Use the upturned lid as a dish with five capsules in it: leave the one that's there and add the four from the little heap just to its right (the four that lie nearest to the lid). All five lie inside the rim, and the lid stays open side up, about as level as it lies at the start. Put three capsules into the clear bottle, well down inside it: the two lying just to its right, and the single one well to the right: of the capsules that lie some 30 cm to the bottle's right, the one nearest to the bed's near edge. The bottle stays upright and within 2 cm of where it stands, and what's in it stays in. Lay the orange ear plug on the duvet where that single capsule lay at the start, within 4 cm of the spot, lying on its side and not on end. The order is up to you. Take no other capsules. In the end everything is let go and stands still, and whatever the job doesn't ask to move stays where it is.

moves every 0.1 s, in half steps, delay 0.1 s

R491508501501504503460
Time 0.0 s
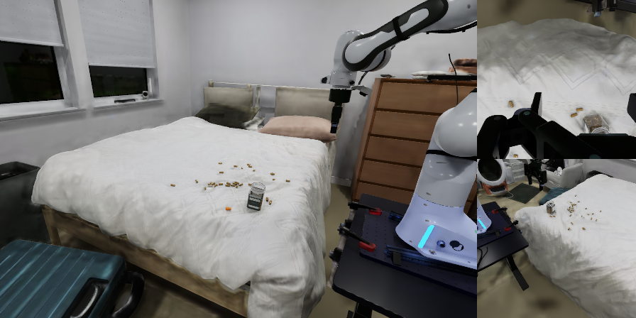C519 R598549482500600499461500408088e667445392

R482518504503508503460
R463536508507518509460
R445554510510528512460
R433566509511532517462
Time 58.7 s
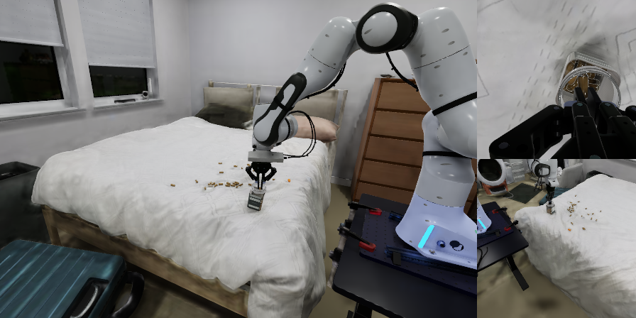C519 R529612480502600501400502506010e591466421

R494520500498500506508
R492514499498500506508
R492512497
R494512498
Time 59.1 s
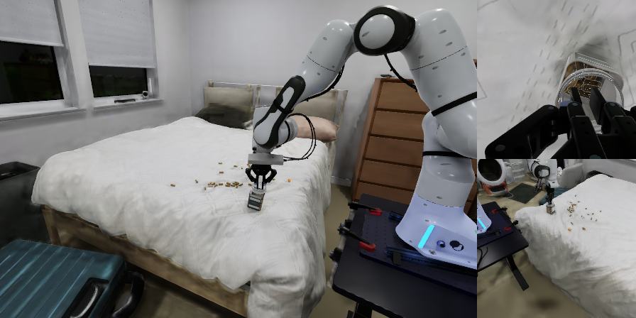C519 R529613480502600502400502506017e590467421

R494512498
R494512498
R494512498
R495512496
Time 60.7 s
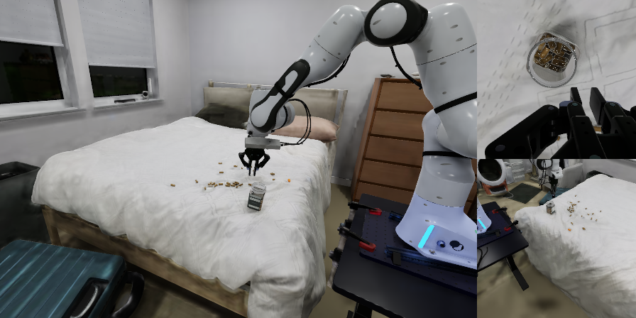C519 R520598485495600505400495493017e595462420

R418524566516454504500
R415526569516454504500
R412524570516454504500
R410522569518454504500
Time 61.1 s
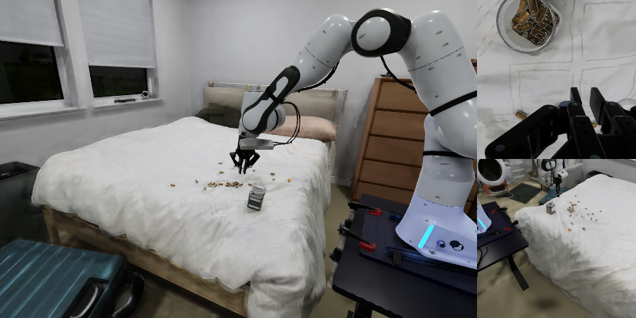C519 R508600493490599511405494470017e590469424

R409522569518454504500
R409522569517454506500
R409524569517454506500
R414522566515456506500
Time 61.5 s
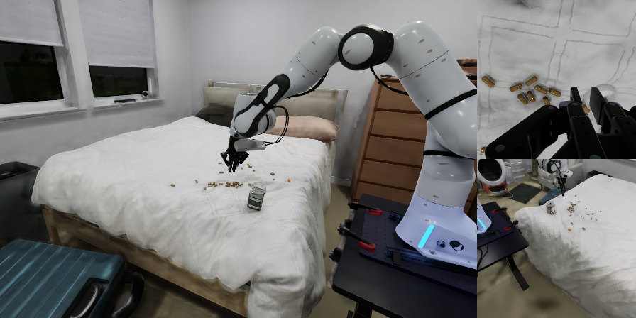C519 R497601500485598515412493453017e586475429

R420522562516460504500
R429518553514464503500
R439516544512470502500
R448514536510474502500
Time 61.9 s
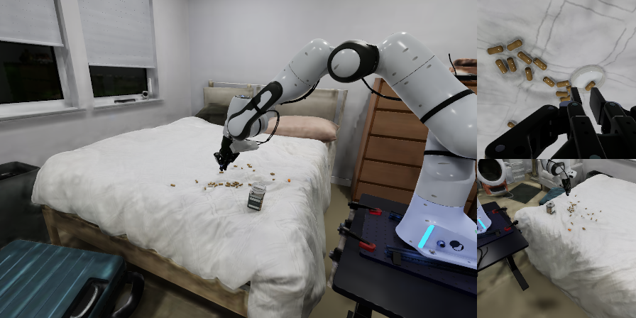C519 R486603509478596518423495436017e582485435

R457512531508478501500
R464512527508480501500
R470510523506482500500
R476510519504486500500
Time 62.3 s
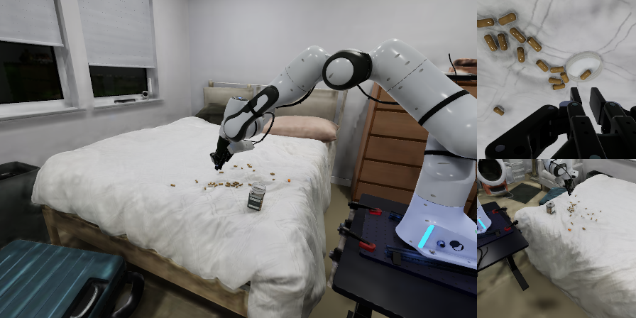C519 R481604512475595519429495430017e581490437

R479508518504486500500
R479508516504486500500
R479508516504486500500
R485508512504488500500
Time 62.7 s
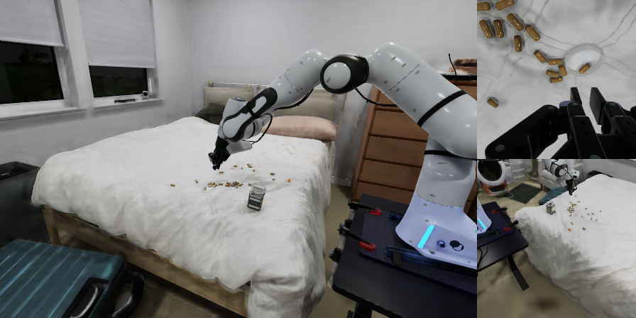C519 R477604514473594519432496426017e581493439

R490508509503492497500
R493508506503492497500
R494508504503494497500
R497506503501494496500
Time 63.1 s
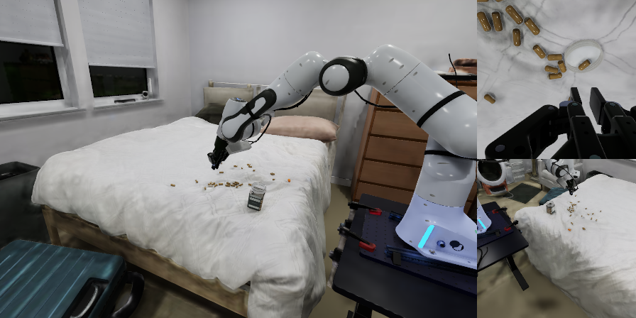C519 R476605515472594520434496425017e580494440

R497506503501494496500
R499506504501494496500
R499506502501494496500
R499506502501494496500
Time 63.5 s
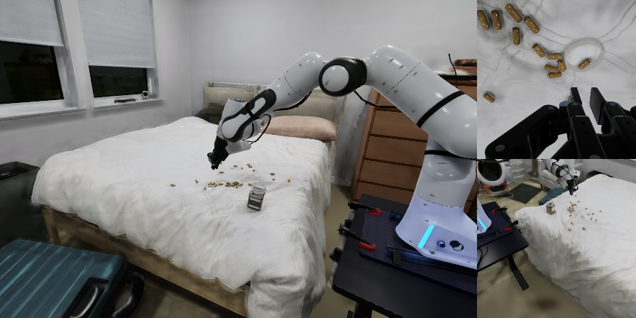C519 R476605515472594520434496425017e580494440

R499506502501494496500
R499506502501494496500
R499506502501494496500
R499506502501494496500
R502506501
R502506501
hold
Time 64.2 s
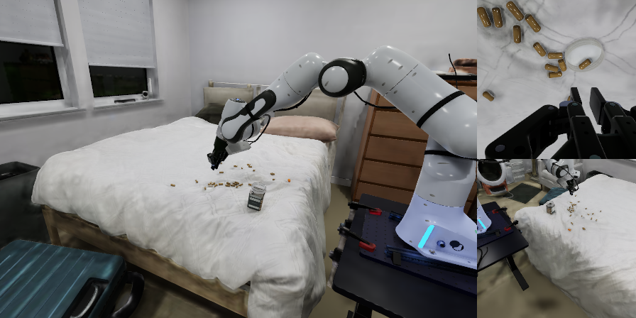C519 R476605516472594520435497424017e580495440

hold
hold
hold
hold
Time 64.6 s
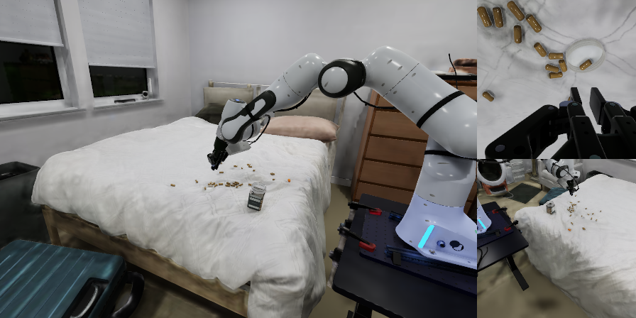C519 R476606516472594520436497424017e580495440

hold
hold
hold
R497508508504502501518
